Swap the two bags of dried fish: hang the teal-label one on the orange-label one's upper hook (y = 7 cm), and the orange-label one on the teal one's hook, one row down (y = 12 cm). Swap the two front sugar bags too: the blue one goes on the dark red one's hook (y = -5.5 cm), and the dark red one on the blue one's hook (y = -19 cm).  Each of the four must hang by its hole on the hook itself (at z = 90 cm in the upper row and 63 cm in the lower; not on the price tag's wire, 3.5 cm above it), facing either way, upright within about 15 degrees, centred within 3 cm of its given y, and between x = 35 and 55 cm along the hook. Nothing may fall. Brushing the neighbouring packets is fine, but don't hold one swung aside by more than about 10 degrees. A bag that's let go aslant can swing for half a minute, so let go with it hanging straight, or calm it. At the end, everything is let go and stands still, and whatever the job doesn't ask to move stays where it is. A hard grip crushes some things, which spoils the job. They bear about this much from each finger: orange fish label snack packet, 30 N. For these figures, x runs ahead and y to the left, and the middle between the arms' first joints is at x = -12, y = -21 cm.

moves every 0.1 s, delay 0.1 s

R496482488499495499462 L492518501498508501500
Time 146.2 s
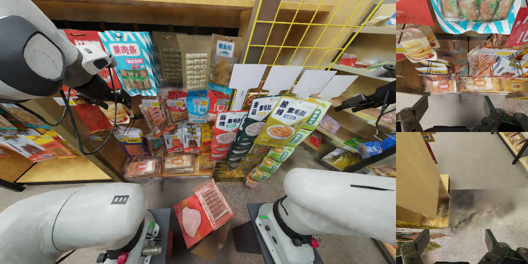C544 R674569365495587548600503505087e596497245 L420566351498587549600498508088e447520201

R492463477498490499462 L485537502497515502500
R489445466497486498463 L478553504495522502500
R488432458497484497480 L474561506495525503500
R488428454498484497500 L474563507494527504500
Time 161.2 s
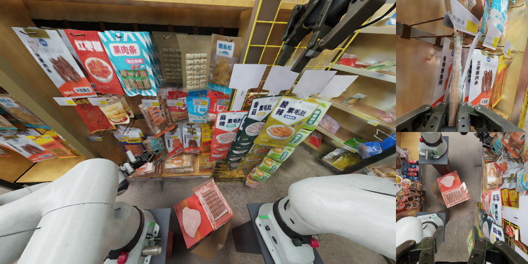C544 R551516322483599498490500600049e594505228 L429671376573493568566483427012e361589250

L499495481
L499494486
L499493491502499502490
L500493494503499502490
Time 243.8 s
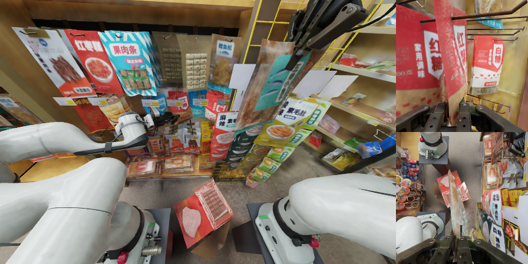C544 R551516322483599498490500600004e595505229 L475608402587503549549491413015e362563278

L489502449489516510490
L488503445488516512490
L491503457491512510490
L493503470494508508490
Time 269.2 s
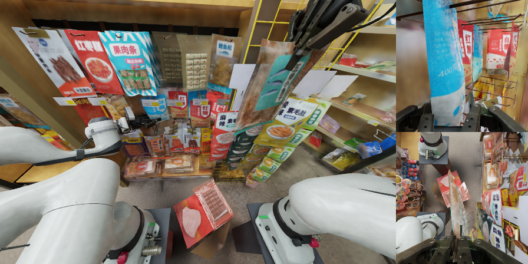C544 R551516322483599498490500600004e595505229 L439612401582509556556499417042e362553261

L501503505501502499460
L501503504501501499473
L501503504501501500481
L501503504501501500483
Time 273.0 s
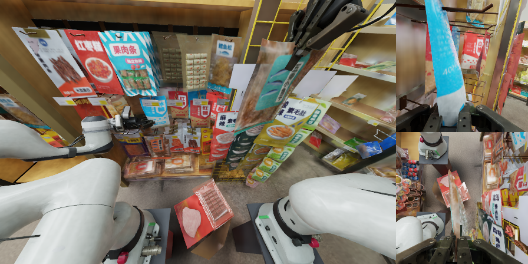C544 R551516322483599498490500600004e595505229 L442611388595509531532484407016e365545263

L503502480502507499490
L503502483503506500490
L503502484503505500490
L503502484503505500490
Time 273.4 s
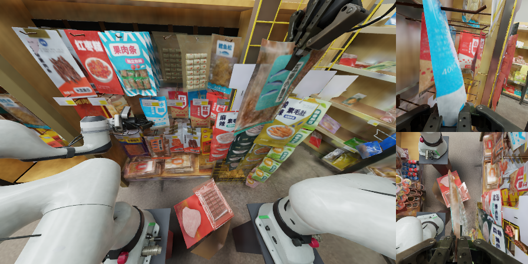C544 R551516322483599498490500600004e595505229 L442611387595509529530483406016e365545263

L502502486503504500490
L501502490502503500490
L500502494
L500502497
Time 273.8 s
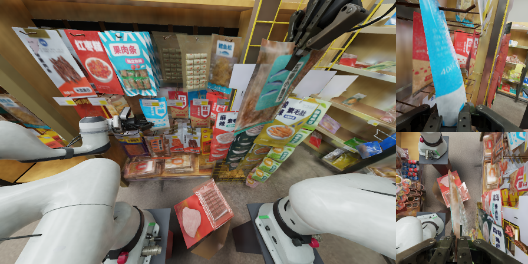C544 R551516322483599498490500600004e595505229 L442611384596508525526484405016e365545262

L500502499
L500502499
hold
L503499501502499497490
L505496502502499495490
L503497502505500496490
L502498502508500497490
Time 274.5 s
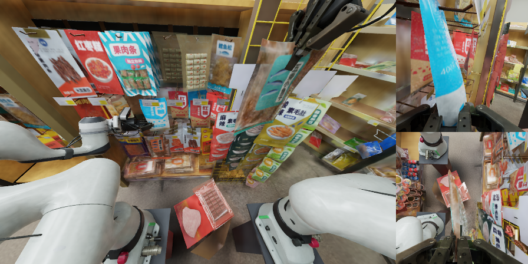C544 R551516322483599498490500600004e595505229 L443611383597508524525484405016e365545262

L501499501511501498490
L500500500512501499490
L500499501510501499490
L500498503507500498490
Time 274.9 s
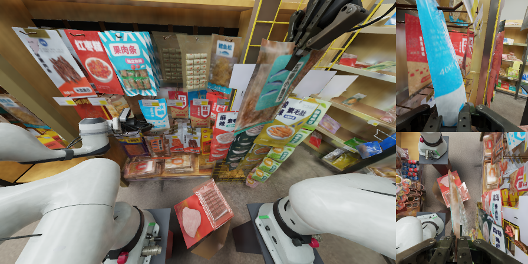C544 R551516322483599498490500600004e595505229 L443611382597507523523492403016e364546262

L500497504505500498490
L500497504504499498490
L500497504504499498490
L500497504504499498490
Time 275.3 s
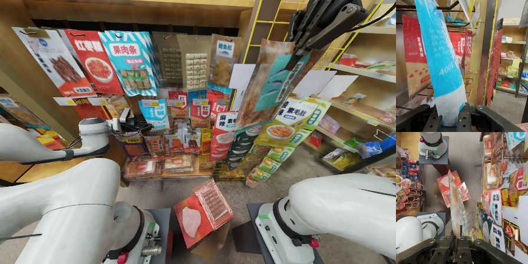C544 R551516322483599498490500600004e595505229 L442612382597507522523493403016e364547262

L500497504503499497490
L500496505502499497490
L499496505
L499496505
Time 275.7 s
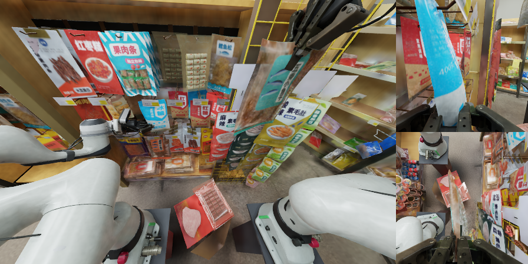C544 R551516322483599498490500600004e595505229 L443612382597505522523496403016e363549261

L498496504
L498496504
L498496504
L499496503
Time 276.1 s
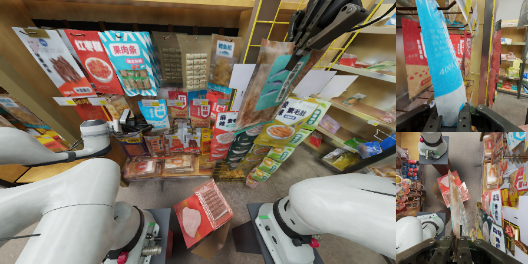C544 R551516322483599498490500600004e595505229 L442612382597504523523496403016e363550261

L500496502
L502496502
L502496501
L502496501
L502496501
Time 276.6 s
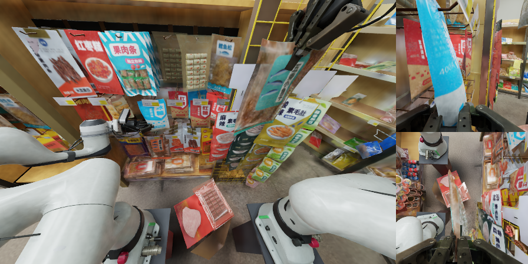C544 R551516322483599498490500600004e595505229 L442612382597504523523497403016e363550261

L502495499
L502493496498500500490
L502494491
L502495487
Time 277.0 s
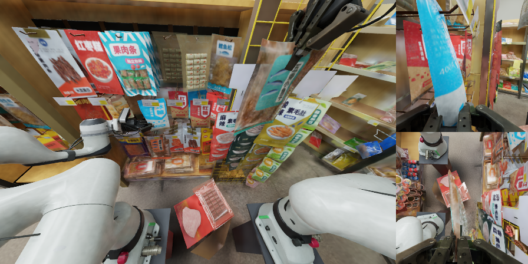C544 R551516322483599498490500600004e595505229 L442610383597504523523497403016e363550261

L502497484
L502497483
L503495483
L503494484
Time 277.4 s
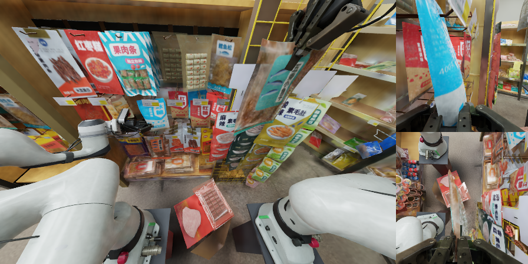C544 R551516322483599498490500600004e595505229 L442610380597504524524495403016e363550259

L504493484
L504492483
L505492481
L505492480
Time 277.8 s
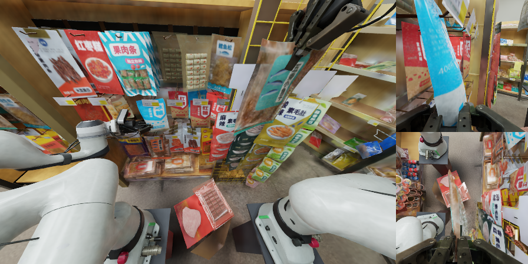C544 R551516322483599498490500600004e595505229 L442610379597504525525494403016e364549256

L506493475
L507493471
L507493474
L507494477502503501490
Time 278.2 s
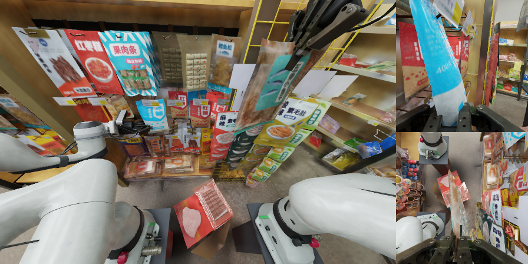C544 R551516322483599498490500600004e595505229 L442609376597505525526493404016e364547253

L507495481502503501490
L507496483502503501490e504492492
L505498487502503501490e504493494
L503501489502502501490
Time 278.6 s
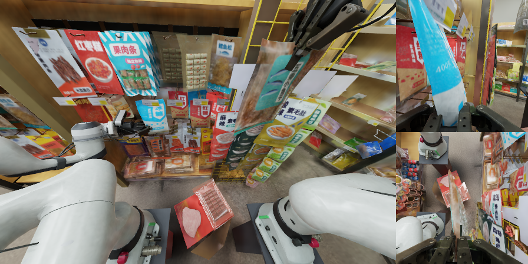C544 R551516322483599498490500600004e595505229 L443607373597504524525494403016e365547251

L502503492
L500504494
L500504496
L499504498
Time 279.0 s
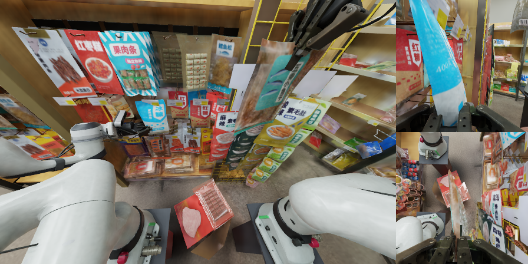C544 R551516322483599498490500600004e595505229 L444607371597504523524496403016e365546250

L499503499
L499502500
hold
hold
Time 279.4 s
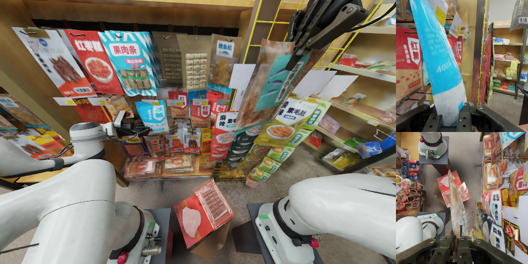C544 R551516322483599498490500600004e595505229 L444608371597505523523495403016e366545250

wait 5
L508501491503500499490
L516502482506499497490
L530503480506499497490
L541502482506498497490
L553501492504498497490
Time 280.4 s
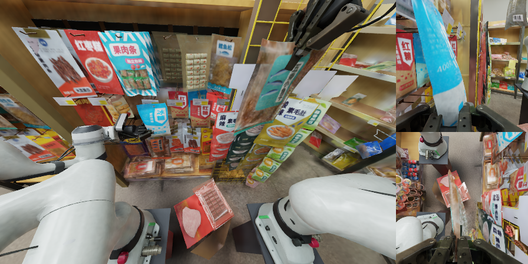C544 R551516322483599498490500600004e595505229 L450610365598503522522500402016e365546249

L561498500502498497490
L561495509501497496490e486535515
L558492516501497496490e486538523
L544489523501497495490
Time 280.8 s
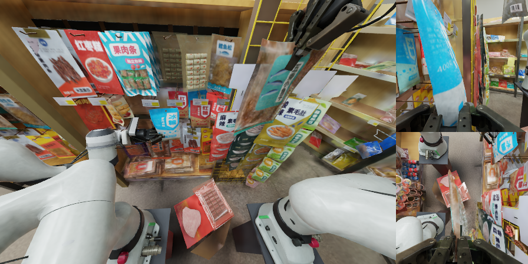C544 R551516322483599498490500600004e595505229 L467612363598505521521502402016e364550252

L531487528500497495490
L516487530500496495490
L506488530499496496490
L500489527498496496490
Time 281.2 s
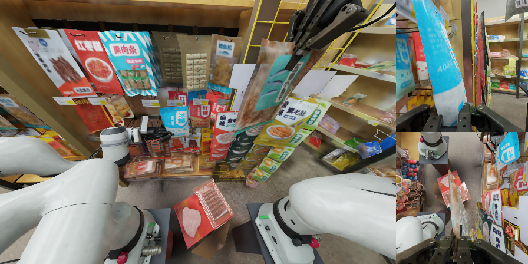C544 R551516322483599498490500600004e595505229 L475611368598503520520504402016e362555258

L499490523498496496490
L500490519497496496490
L501490515497497495490
L501491513497497495490
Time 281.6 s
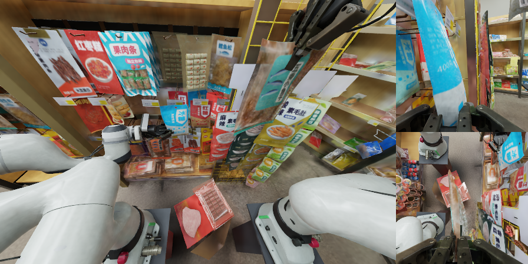C544 R551516322483599498490500600004e595505229 L474611371598504521520505402016e361556261

L502491512497497495490
L502491512497497495490
L502491511497497495490
L502492510497497496490
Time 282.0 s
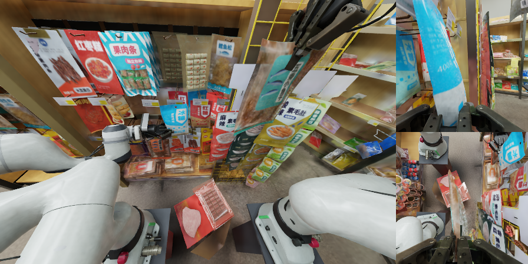C544 R551516322483599498490500600004e595505229 L474610372598502521521504402016e361557261

L501494508498498497490
L501496505
L500499502
hold
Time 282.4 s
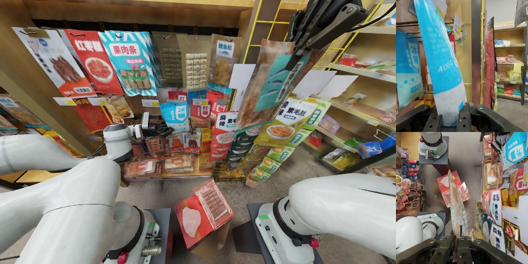C544 R551516322483599498490500600004e595505229 L475608374597499523523501403016e361559262

L500502499
L500502498
L500502498
L499502496498500502490
L498502494496500502490
L498502498496500502490
L498502501497500502490
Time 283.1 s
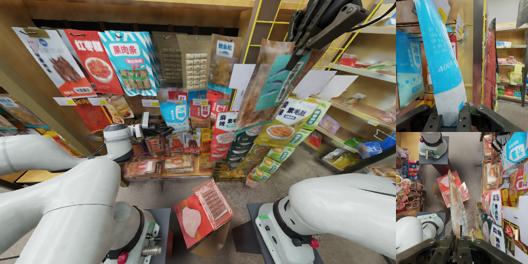C544 R551516322483599498490500600004e595505229 L474608375597499524524499403016e361559262

L498503503498500503490
L498503505
L498504508
L498505510
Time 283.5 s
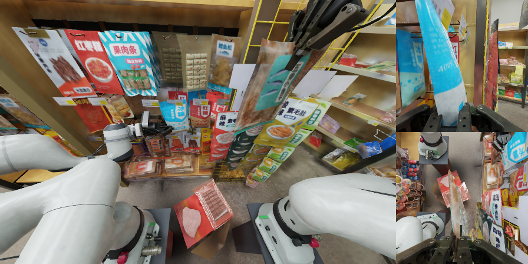C544 R551516322483599498490500600004e595505229 L474608376597499525525498403016e361559263

L499507510
L499508510
L500507506
L499506503
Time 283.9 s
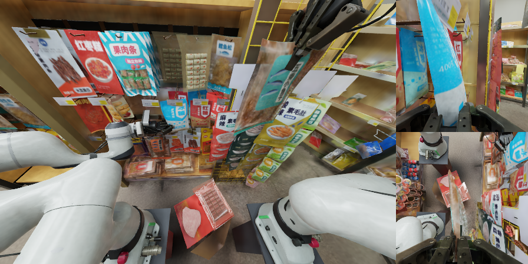C544 R551516322483599498490500600004e595505229 L474608379597500524524498403016e361559265

L499505501
L498505500
L498505500
L498505500
L498504499
L499504499
